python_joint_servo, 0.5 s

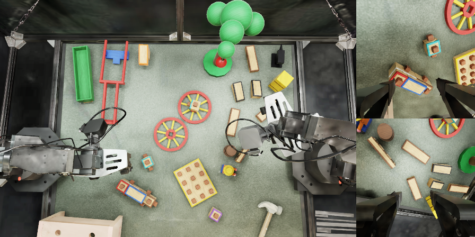R joints -16 -24 37 -13 72 -31, 112 -246 177, 21 4 -98, 91 36 20, 43. L joints -2 -17 42 -5 51 -97, -28 168 134, -10 -27 -96, 17 -95 25, 53. Camera 14 -3 861, 15 1 -99, 1 -100 0
right.servo_j([-0.277, -0.417, 0.648, -0.232, 1.260, -0.549])
right.gripper.move(0.043)
left.servo_j([-0.034, -0.298, 0.725, -0.089, 0.896, -1.687])
left.gripper.move(0.053)

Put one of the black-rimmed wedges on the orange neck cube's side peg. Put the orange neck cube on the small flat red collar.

right.servo_j([-0.424, -0.315, 0.831, -0.597, 0.951, -1.125])
left.servo_j([0.140, -0.243, 0.541, -0.031, 1.049, -0.805])
left.gripper.move(0.055)
